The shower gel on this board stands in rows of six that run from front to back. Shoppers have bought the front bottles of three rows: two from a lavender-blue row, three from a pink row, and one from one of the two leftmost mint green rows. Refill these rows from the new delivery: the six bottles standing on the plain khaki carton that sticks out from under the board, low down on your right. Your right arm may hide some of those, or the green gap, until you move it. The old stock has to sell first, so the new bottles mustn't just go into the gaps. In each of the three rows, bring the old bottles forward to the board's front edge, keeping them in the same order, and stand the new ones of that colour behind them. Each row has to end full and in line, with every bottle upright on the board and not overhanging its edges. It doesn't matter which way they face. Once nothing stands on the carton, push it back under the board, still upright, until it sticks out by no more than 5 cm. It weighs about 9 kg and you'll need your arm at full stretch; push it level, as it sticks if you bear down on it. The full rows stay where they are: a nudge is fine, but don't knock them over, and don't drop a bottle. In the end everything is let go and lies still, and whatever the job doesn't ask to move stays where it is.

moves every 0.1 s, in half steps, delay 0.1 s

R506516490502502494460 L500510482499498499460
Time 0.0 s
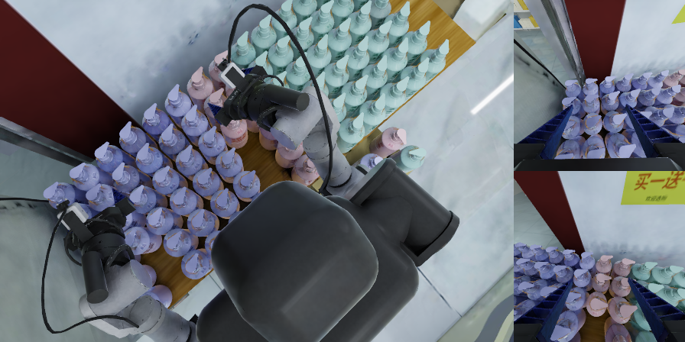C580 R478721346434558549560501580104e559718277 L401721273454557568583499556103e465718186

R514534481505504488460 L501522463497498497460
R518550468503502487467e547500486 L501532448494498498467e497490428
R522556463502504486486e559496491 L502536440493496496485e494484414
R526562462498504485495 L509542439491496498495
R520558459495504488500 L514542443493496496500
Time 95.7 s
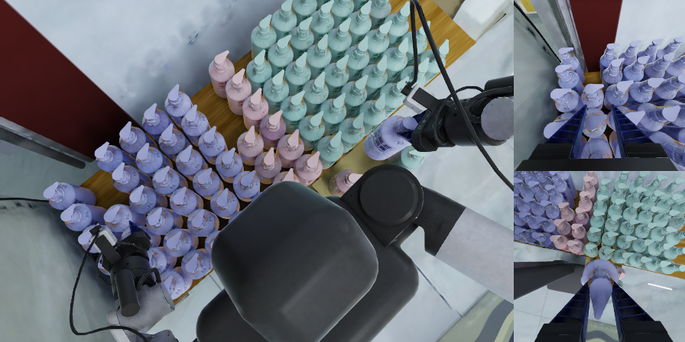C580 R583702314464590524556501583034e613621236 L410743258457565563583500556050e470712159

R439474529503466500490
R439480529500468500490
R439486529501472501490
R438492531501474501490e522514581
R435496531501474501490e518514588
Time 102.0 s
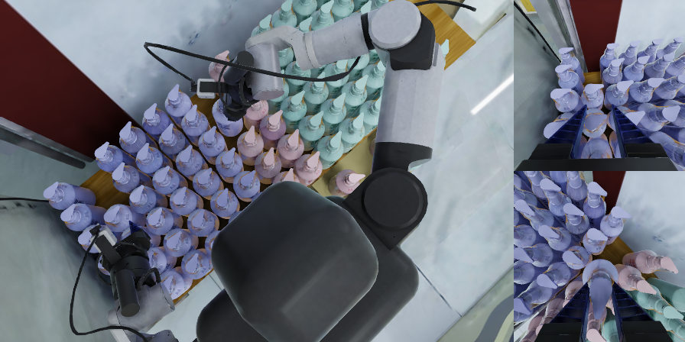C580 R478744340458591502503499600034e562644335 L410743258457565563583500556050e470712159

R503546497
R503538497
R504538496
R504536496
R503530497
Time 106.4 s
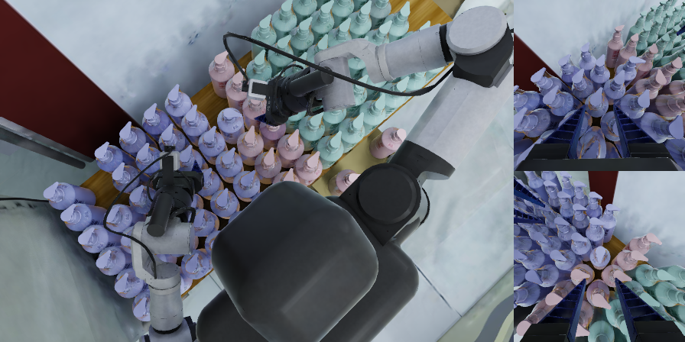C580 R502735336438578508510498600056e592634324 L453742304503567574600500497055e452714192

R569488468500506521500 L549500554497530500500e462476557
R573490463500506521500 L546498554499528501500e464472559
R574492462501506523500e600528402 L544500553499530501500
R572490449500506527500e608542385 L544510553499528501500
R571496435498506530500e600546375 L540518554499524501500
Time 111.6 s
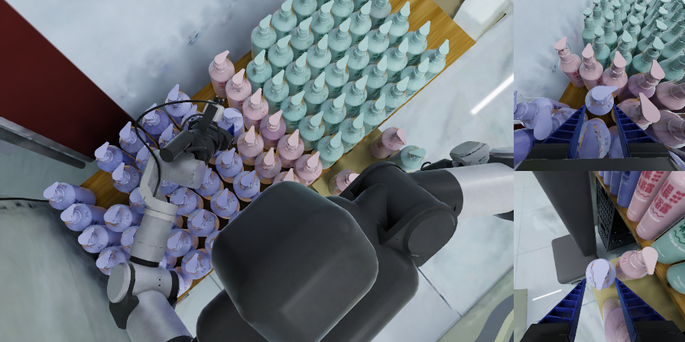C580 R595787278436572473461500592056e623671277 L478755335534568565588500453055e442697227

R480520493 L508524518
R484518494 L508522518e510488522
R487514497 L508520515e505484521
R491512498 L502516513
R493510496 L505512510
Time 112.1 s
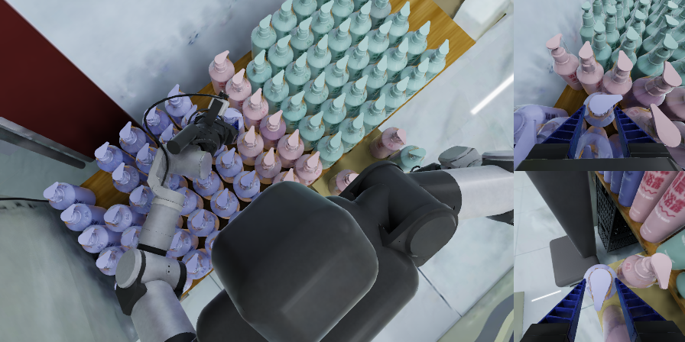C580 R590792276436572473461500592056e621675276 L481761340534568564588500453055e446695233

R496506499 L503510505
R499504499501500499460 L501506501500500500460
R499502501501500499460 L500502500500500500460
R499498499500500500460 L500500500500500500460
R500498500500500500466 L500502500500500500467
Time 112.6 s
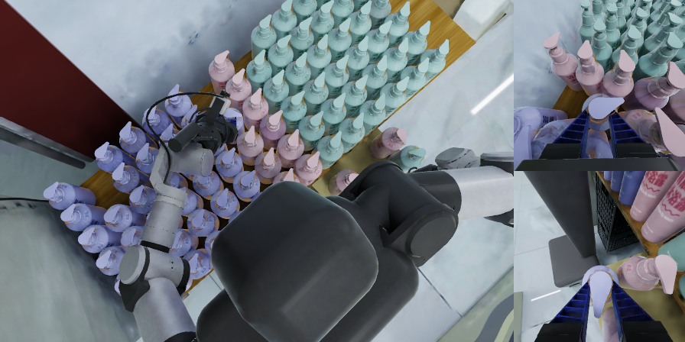C580 R589793276436572473461500592034e621676276 L481762341534568565588500453033e447695234

R501498499500500500467 L500502500500500500467
R501498499500500500467 L500502500500500500467e493494502
R500490500 L500492500
R500480500 L500482497
R499484501 L500482500
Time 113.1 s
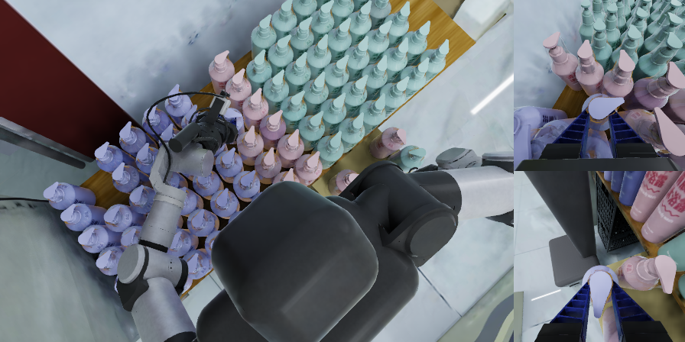C580 R590792275436572473461500592034e622675276 L481762341534569564589499454033e447694235

R499494501 L505484507
L506486508
L505486510
L503490508
L502494504
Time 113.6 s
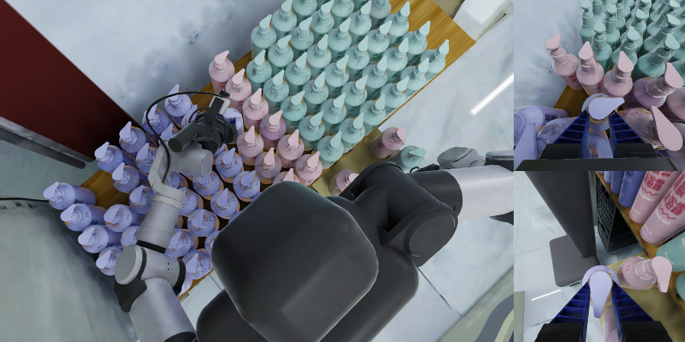C580 R590791275436572473461500592034e622673276 L481760341534569564589500453033e446693234

hold
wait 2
R500488500500496500490 L501488501
R500478500500492500490 L500476500
R501452499500482500490 L500444500
R501432499500474500490 L499420501
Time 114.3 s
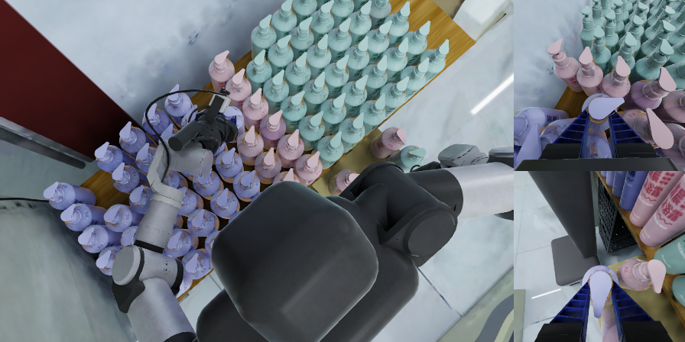C580 R590787276438572470457500590034e623668278 L481756341534569564589499454033e444692234

R503406500500466500490 L500394506
R503390500499462501490 L500382503
R506384502499466501490 L500376503
R509382502499470501490 L500376503
R510392504499476499490e451388564 L500376503
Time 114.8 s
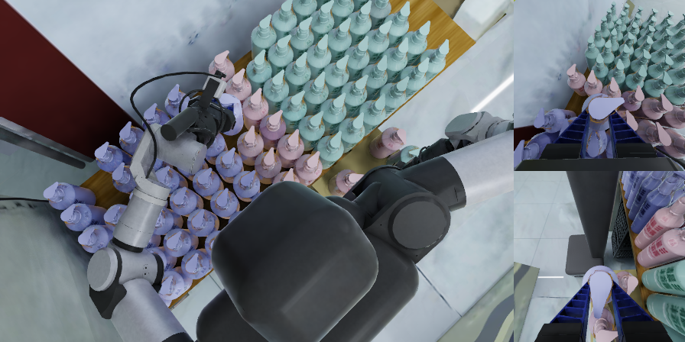C580 R592761278449572454432499573034e622643291 L481729341534569564589499454033e436683236

R506432500499486499490e463432542 L497426503
R507438498499488499490 L499426504
R507448501499490499490 L496456499
R505426512500492500490 L488430505504496501490
R506398524500492500490 L480424496500490500490
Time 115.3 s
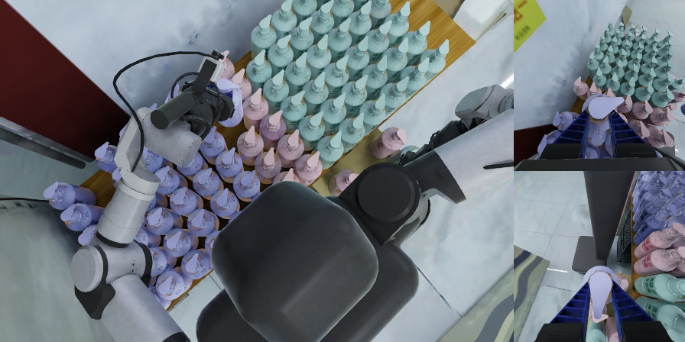C580 R593742279456572447423500564034e615624297 L481710341534569564588499453033e433673238

R500406530 L470430498503486500490
R492428530 L469462496501484501490
R492434527501502501490 L460486491499482501490
R494454519e505488464 L471486496501488501490
R486460525501504499490e507492468 L464492495501484501490
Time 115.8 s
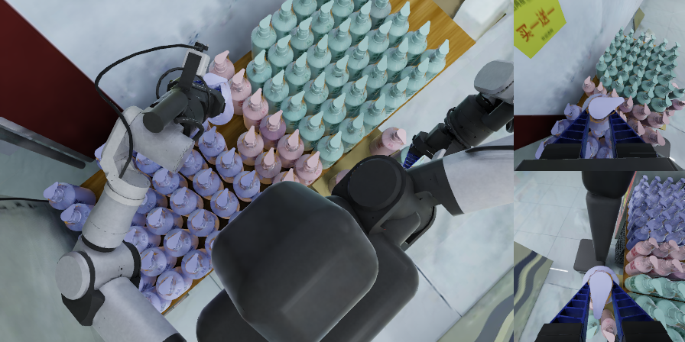C580 R593721285456572445422500562034e614613286 L475698339526568568594499465033e430668237

R474452536503508500490 L453500490500476500490
R468448539501508501490 L444504488499474501490
R465456536500508500490 L438504485500470500490
R457462539501510499490 L428504484500466500490
R473478524 L453502490499480501490
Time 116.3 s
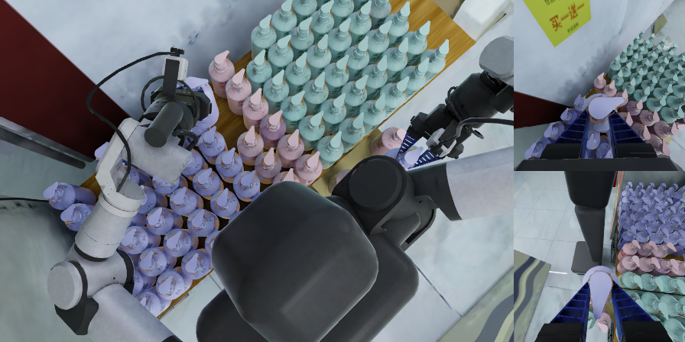C580 R586710293453572448426500567034e613610281 L464698337512568572599499484033e427668234

R469482520501504501490 L455500490501478501490
R455478530500508500490e504504498 L437500487501466501490
R440476540501510501490e503506503 L420504482499462501490
R439480539503508503490 L422504482499464501490
R437484538503508503490 L424502480500464503490e500516492
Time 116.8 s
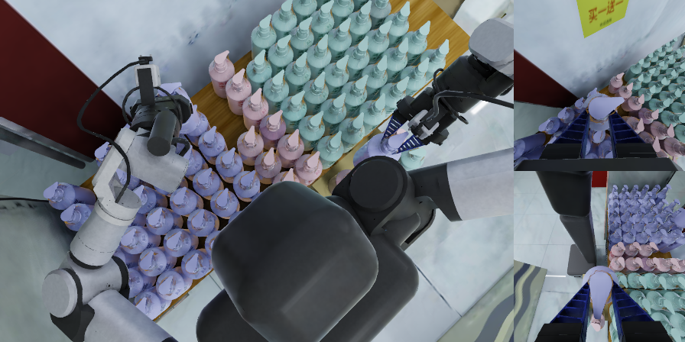C580 R574704302449572452432501573034e613610282 L448699333491569572599499514033e424669231

R437486538501508501490 L421502481501464501490e501516493
R437490538501508501490 L427504480501466499490
R436492536503510500490 L424502480500466500490
R434492535503510500490 L418502481499466501490
R433494534501508501490e501518525 L418502481499468501490
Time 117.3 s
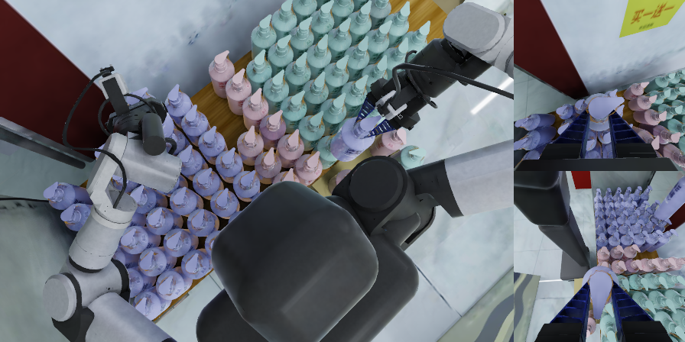C580 R558701311445572457439500579034e612611287 L430700328470569566590499543033e424671229

R433496534501510501490e502520528 L418500481500470503490
R431494535503510503490 L419500479500470503490
R431496535503510503490 L418502478500470503490
R431496535501510501490 L418502478500472500490
R433498534501510501490 L418500478500474500490
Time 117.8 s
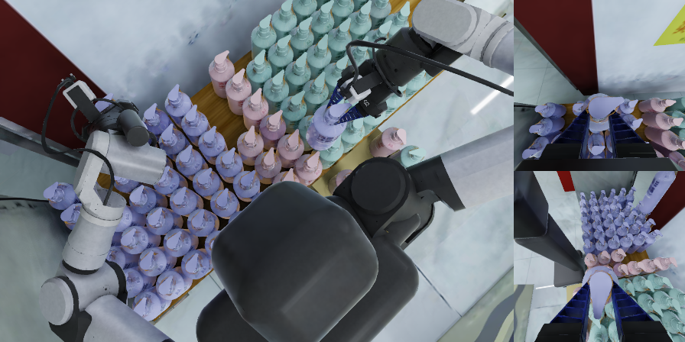C580 R541701319442572462446501584034e610614295 L412701323454569556577499564033e423670228

R433500537503512503490 L418502475499472501490
R433500537504514501490 L418502475500474503490
R433500534503514500490 L419500476500474503490
R430500531501514501490 L418500478500474503490
R431502532503516503490e489526533 L419500476499476501490
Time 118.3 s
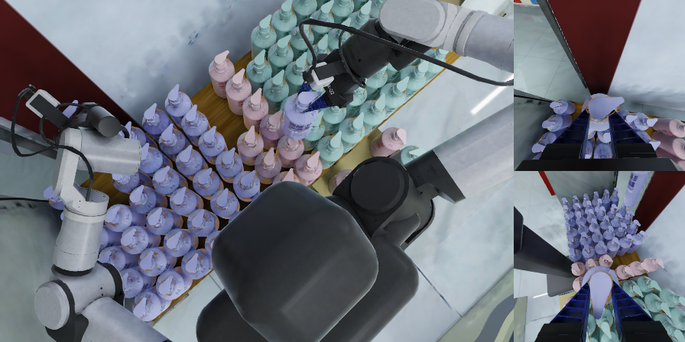C580 R524701327438573470457501590034e607618304 L393702318443569545562499579033e422669227

R430502534503520503490e490526529 L419498476500478500490
R425500530503524503490 L418498475500476503490
R425500524503526503490 L418498475500476503490
R423498520504526504490 L422500476499478501490
R423498517503524503490 L423498475499478501490
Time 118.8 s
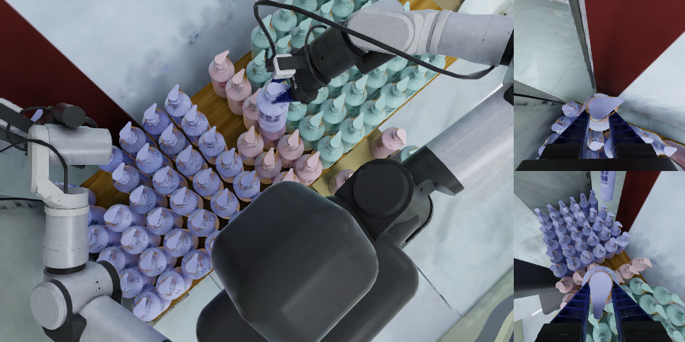C580 R507704333434573484477501597034e603623312 L375703314436569534546499589033e422666228

R422496516502524504490 L422498473499478501490
R423492517503520505490 L436498478499482501490
R431490514503514505490 L455498481499486501490
R448486510503510505490 L472498489500492503490
R454484510503506505490 L483496493
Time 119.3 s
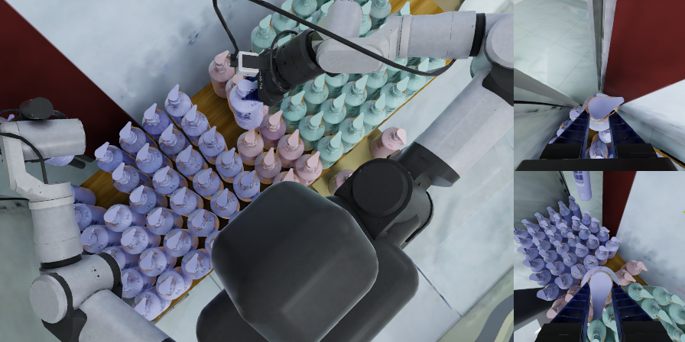C580 R492706336433574496495501600034e596628320 L362703310433570525534499594033e423663231

R455484511503506505490 L490496494
R460484512503506505490e474496514 L491498492
R465484512504504504490e478490510 L493496493
R471486512504504504490 L493496493
R476486508503504505490 L493496493
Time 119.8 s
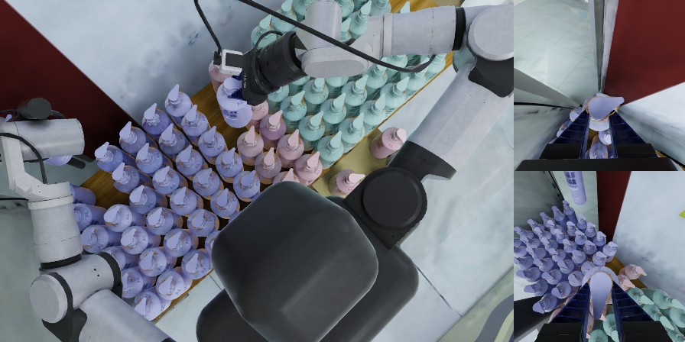C580 R484705338433574501501500600034e590630324 L360703310432569525533499594033e423663231

R479486508503502505490 L494498495
R478486507503502505490 L496498496
R476486508502502504490 L497498497
R476486508
R479484508503502505490
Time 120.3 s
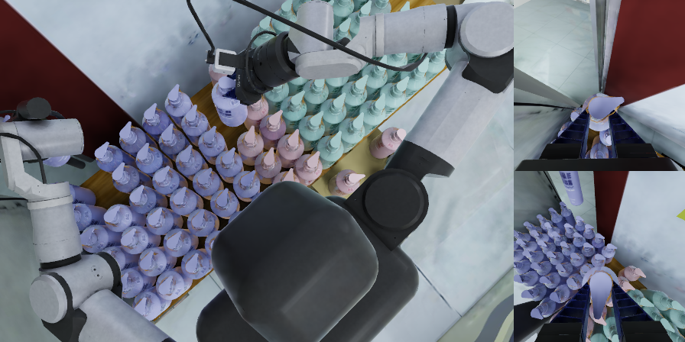C580 R481706338433574502503500600034e588630326 L360703309431569524532499595033e423663231

R485484508503502505490
R487484502502500507490
R487486502
R489486503
R492488506
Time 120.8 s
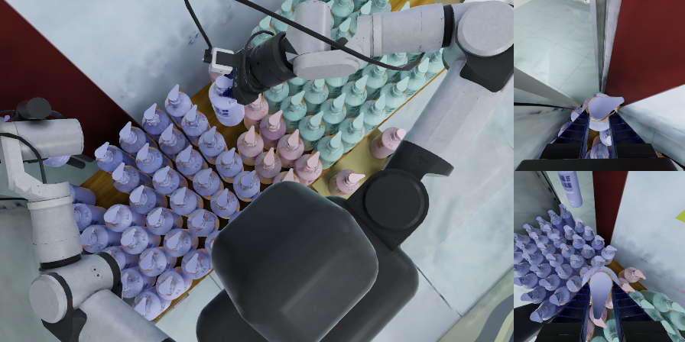C580 R479705339432573503504500600034e587630326 L360703309431569524532499595033e423662231

R493490505
R495492503
R497494503
R499496501
hold
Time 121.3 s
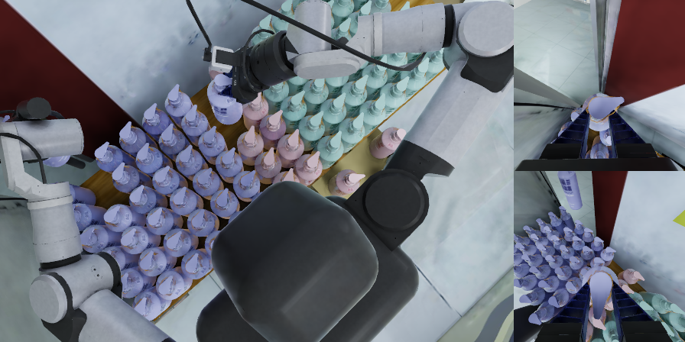C580 R478704339431572503504499600034e587630326 L360703309431569524532499595033e423663232

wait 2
Le513524509
Le530546521
L507512501e540552527
L506512500e549548533
L510520495497500495490e559544539
